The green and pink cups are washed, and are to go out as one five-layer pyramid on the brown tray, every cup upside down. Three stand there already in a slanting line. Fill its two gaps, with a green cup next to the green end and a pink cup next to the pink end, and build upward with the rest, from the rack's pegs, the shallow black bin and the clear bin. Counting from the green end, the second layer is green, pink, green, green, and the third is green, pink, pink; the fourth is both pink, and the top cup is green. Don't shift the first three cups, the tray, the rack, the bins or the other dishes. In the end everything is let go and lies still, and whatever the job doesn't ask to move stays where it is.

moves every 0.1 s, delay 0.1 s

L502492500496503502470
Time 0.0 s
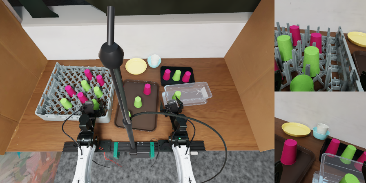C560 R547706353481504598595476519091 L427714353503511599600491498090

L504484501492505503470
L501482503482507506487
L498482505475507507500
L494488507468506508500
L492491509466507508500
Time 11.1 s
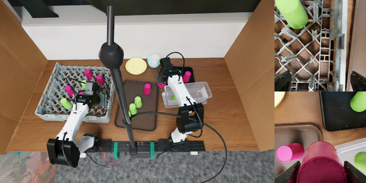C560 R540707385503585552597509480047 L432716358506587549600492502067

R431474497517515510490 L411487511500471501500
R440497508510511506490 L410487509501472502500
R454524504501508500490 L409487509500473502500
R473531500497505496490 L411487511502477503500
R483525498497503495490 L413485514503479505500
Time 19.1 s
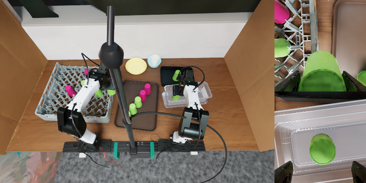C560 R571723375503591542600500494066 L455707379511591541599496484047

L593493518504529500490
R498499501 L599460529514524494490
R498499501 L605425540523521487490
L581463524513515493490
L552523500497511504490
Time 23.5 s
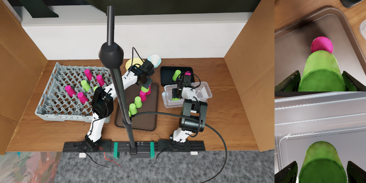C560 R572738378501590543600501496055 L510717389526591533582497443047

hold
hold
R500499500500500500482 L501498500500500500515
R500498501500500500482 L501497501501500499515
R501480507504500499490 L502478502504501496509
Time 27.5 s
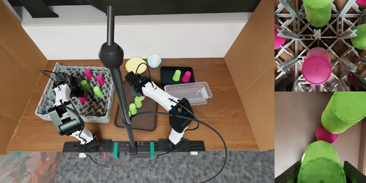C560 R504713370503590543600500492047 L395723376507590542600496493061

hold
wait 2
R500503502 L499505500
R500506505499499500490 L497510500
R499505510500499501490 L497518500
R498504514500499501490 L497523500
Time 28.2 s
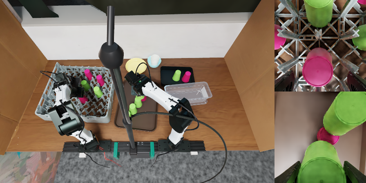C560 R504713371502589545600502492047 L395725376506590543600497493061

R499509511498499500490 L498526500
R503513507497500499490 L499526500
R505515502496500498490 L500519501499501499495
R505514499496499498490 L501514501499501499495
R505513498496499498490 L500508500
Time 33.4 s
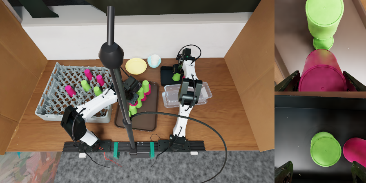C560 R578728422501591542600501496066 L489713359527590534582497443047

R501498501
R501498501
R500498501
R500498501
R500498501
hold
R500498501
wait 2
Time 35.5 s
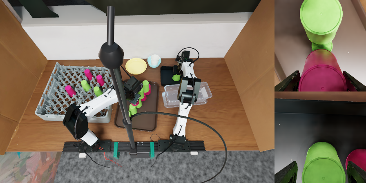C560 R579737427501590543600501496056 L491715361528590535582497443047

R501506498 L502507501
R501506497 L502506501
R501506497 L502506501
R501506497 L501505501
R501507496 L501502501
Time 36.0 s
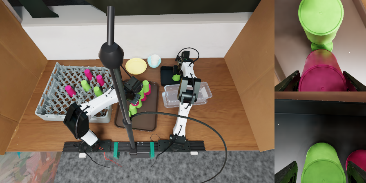C560 R579737427501590543600501496056 L491716361527590534582497443047

R500507496
R500506496
R500504497
R500503498
R500503498
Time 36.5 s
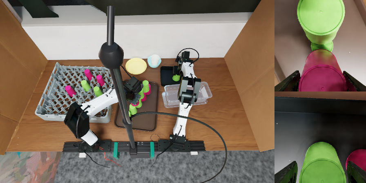C560 R579738427501590543600501496056 L491717361526590534582497443047

hold
hold
hold
hold
R500499500500500500481 L501498501500500499514
R500498501500500500481 L502497501501500499514
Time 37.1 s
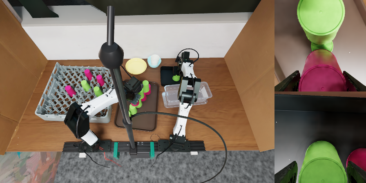C560 R579739426501591542600501496051 L491717361526590534582497443049

R501480505503500499490 L504479503504500496510
R501463510506500498491 L505461504508500493500
R501444510507500498491 L501447504510501491500
R501428510509500498490 L495441500510502490500
R500422507507501499490 L472455500507500494500
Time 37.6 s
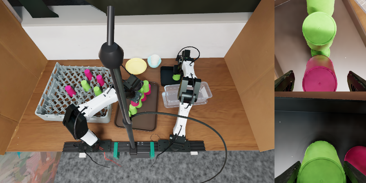C560 R579734426500591541600501496047 L493708362532587539582495443060

R500420505505501499490 L451474502502497498500
R490415491507503499490 L428490509500490500507
R479423474507504499490 L417500512500486501507
R464446449504505500490 L411507512498480501500
R451453437507505500490 L410510512498477501500
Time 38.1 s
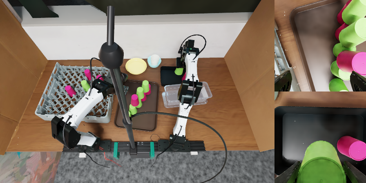C560 R577711420501592539600501494047 L469699367528583547590493458067

R443463431508505500490 L411518512495473501500
R444475429507506500490 L412525513493471501500
R447485429505507501490 L412518516496469501500
R450489430505508501490 L412511520499467500500
R451488431506510502490 L411511518499466500500
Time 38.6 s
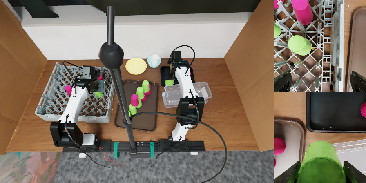C560 R553705390502591541600501493047 L430704376506585552600493501067

R452487433508511502490 L409510517499465501500
R453488434508513503490 L408509517499467501500
R455491433507514504490 L407508517499468502500
R455493433506514505490 L411504519501471503500
R455493434507514506490 L414499522503474504500
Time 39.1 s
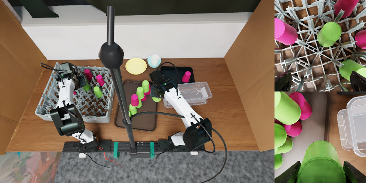C560 R530706359501590543600502492047 L394710384484587547589492545067

R445493442506511506490 L434516512499480503500
R437494448505509506490 L451536501495484501500
R423480477507506510490 L473540495492491500500
R410462504510504516490 L483532495494495500500
R434484518507503509490 L491518494496497501500
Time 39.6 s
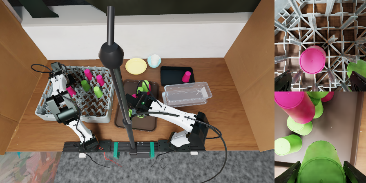C560 R501706337498591542600504494047 L373720390473587541577494563067

R463515517502502498490 L493510492497498501500
R488528511499502492490 L495509490496498501500
R493521509500502494490 L495509491496498501500
R497504506 L495509491496498501500
R499496504503501500490 L495509491496498501500
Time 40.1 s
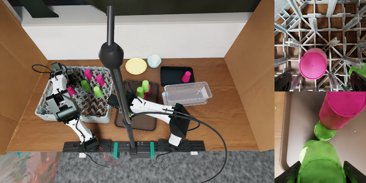C560 R487714341502591541600500493047 L372721391472587540577495564067

R499493504504501501490 L496507492497498500500
R499493504504501502490 L497505494
R500493504503501501490 L499502497
R500493503503501501490 L501501498
R500493503503501501490
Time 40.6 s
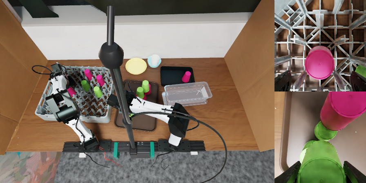C560 R487714341503591541600500493047 L371723389471588538576497565067

R500494502
R500494501
R499495500
R499495500
R499495500
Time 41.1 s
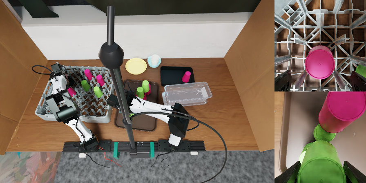C560 R487714342504590543600500492047 L371723389471588537576497565067

R499496500
R499496500
R499496500
R499497500
R499498500
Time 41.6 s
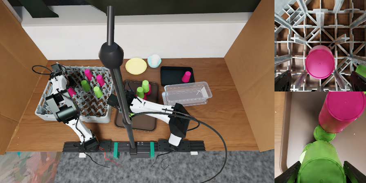C560 R487713342503590544600501492047 L371723389471588537576497565067

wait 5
R499503503 L498505501
R498506506499499499490 L496510502
R495507509499499500490 L494517505
R493509513 L492523507
R494512511 L492527506
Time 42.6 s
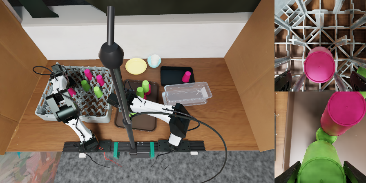C560 R487712344501589545600503491047 L370726390471588538576497565067

R496517508497498497490 L493526505
R499519504496498496490 L495518504500501500488
R501519501496498496490 L496513503500501500488
R501517500496498496490 L497507502500501500495
R501517499496498495490 L497505502
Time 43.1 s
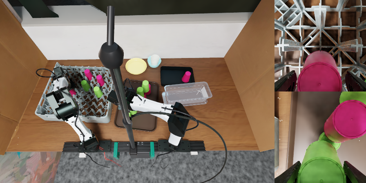C560 R486713347500589545599505491047 L369733391471588537575497566056

R501517499496499495490 L497504502
R501517499496499495490 L497504502
R501516499496499496490 L497504502
R501513499497499497490 L498503501
R502508498498499498490
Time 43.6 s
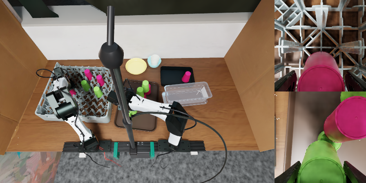C560 R485715347502590543600502491047 L368734391471588537575497566056

R502506498
R502505499
R502504499
R501503500
hold
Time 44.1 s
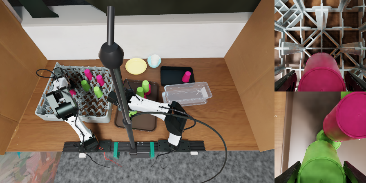C560 R486717347503591542600501492047 L368734391471588537576498565056

hold
hold
hold
R500499500500500500514 L500499501500500500482
R499498501501500500514 L500498501501500500482
R497481502503500505509 L497478506504500502491
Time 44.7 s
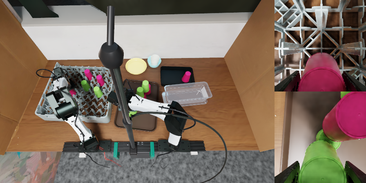C560 R486717347503591542600501492055 L368734391471588537576497565047

R494464504506500509500 L495459510507500504491
R498448501508500512500 L496442509507500504491
R503433499510501514500 L496428508507500504490
R526444483508499510500 L504411505508500504490
R545464469505497504500 L511400503509501505490
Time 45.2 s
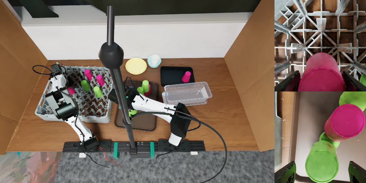C560 R487707346496589546599508492059 L368725391472589536576498565047

R567486469502493499508 L537409500509506504490
R575498476501488497508 L560422498508511504490
R575502504501487498500 L584447495505518502490
R571504528501487498500 L591464493504522501490
R562510548499487497500 L593473488503525501490
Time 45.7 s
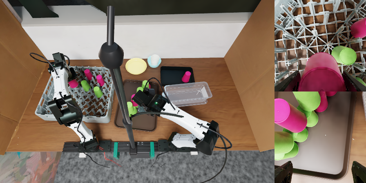C560 R517703342494587548599510495067 L388700390477588542585497552047

R557518554497484494500 L594478485502528500490
R554510561499485495500 L593470489504531501490
R554502565502486496500 L593463490507534501490
R554497567503488498500 L593470492505535500490
R555492569505490499500 L593476493502535500490
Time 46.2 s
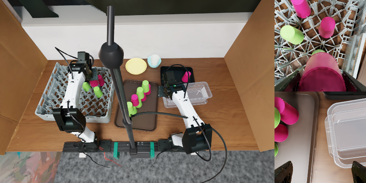C560 R547710369499589546600505494067 L427693387496587549599497513047

R556496568504492499500 L593475492502534500490
R557497569504493499500 L594476492503533499490
R558497570505493499500 L594480491502530499490
R559497570505494498500 L593482489502527499490
R559480576510495496500 L592472493507523496490
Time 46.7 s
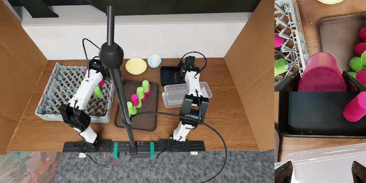C560 R576714397501589546600502494067 L466687384519587545594497467047

R558465582515496495500 L590460497512520493490
R541501555506497498500 L572484493506514496490
R524546524494498502500 L554516487497509502490
R507558506489498504500 L535531487493504505490
R501542506493498503500 L524528490494502505490
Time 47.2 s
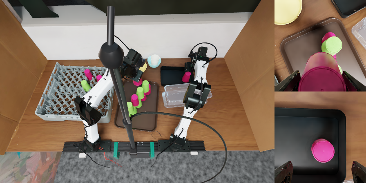C560 R597721419504588548600499494067 L498687382532586541582496443047

R499510507 L511509493
R499492507503499500500 L504498495
R498490507504499500500 L501495497
R498490507504499500500 L501495497
R498491506503499500500 L501495497
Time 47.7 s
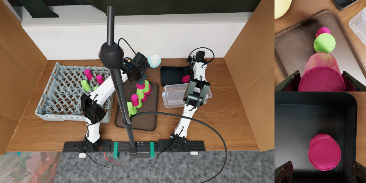C560 R597730419502590543600500495067 L502692380530588536581496442047

R497491504 L501495498
R498491504 L501495499
R498492504 L500495500
R498492504 L500495500
R498494502 L500495500
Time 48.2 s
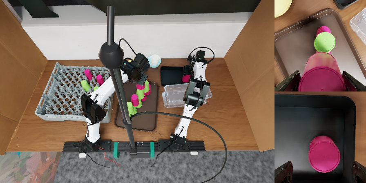C560 R597729420502590544600501495067 L502692380529589537582497443047

R499496501 L501496500
R499498500 L501497499
R499498500
R500498500
R501498500
hold
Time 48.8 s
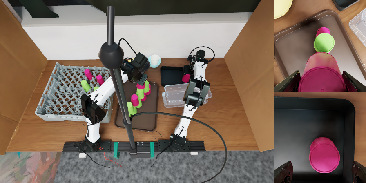C560 R597728420501589545600501495067 L502692380529588537582497443047

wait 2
R500504501 L502502502
R501510502 L504504504
R502518503 L509501507502499498490
R502527503 L513498511503499497490
R500535500497500501500 L512507509501500499490
R499543498495500502500 L508519507498500502490
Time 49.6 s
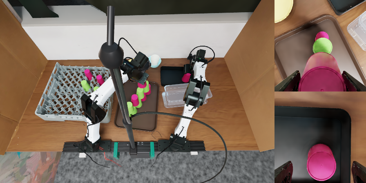C560 R598727423503587550600499495067 L504690381531586540582496443047

R499542496494500503488 L504524504497500503490
R498538494494500503488 L503522503497500503490
R498531494495500502494 L501519501497500503490
R498526494495500502500 L501518501497500503490
R498525494495500502500 L501518501497500503490
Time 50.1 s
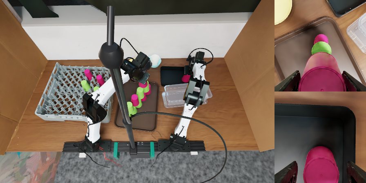C560 R598732424502587549600500496055 L505691382531586540582496443047

R498525494495500502500 L500518501497500503490
R497525494495500502500 L500516501497500503490
R498525494495500502500 L500510501
R498522494495500501500 L500504500
R499513496
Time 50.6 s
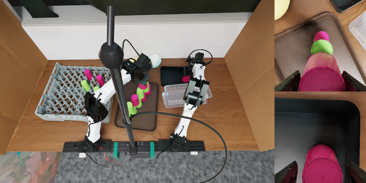C560 R598737423501588547600501496055 L506696382529588537582497443047

R500504498
hold
hold
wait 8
R500497501501500500482 L501497501501500499515
R500496501501500500482 L501495501501500499515
